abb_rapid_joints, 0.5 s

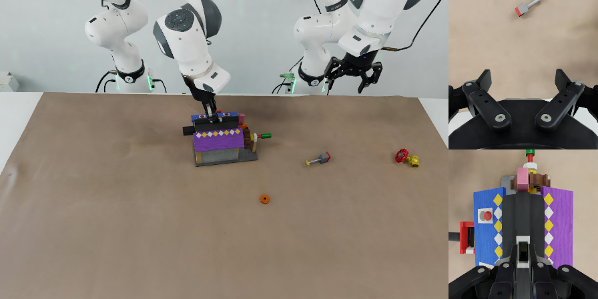R joints 45 -1 -9 -121 15 128 -68, 434 -33 171, -3 25 -97, 99 13 0, 16. L joints 1 -32 -9 -136 -5 105 8, 386 369 252, 0 0 -100, -17 -98 0, 88. Camera 1073 -34 853, -60 3 -80, 2 100 3
T_ROB_R: MoveAbsJ [44.9,-0.8,-9.2,-121.3,14.6,127.8,-68.5], vmax, fine, tool0;
T_ROB_R: g_MoveTo 15.7;
T_ROB_L: MoveAbsJ [0.9,-32.4,-8.8,-136.2,-4.8,105.2,8.3], vmax, fine, tool0;
T_ROB_L: g_MoveTo 87.6;

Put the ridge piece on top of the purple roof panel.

T_ROB_R: MoveAbsJ [45.0,-0.6,-9.1,-121.1,14.6,127.8,-68.2], vmax, fine, tool0;
T_ROB_R: g_MoveTo 31.1;
T_ROB_L: MoveAbsJ [1.4,-32.2,-8.2,-136.3,-6.3,105.5,6.5], vmax, fine, tool0;
T_ROB_L: g_MoveTo 47.6;
